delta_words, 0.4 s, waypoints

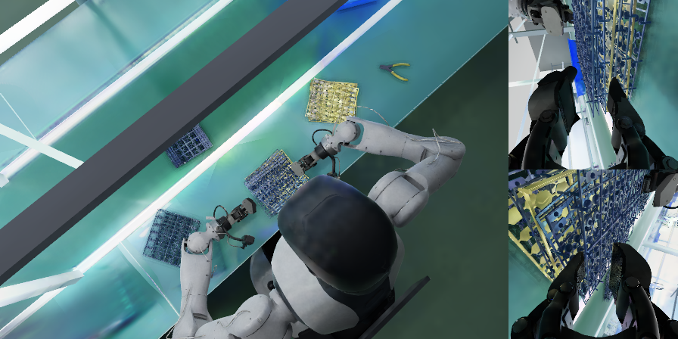R 165 1309 222, -70 50 -51, -41 -86 -29, 25. L -11 1319 91, 79 23 57, -19 97 -13, 28. Camera 1394, 0 99 17, 100 0 0

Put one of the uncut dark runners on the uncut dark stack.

R left 26 up 1 near 18 tipaway 0 open 1 L right 2 down 4 away 3 tipaway 0 close 2
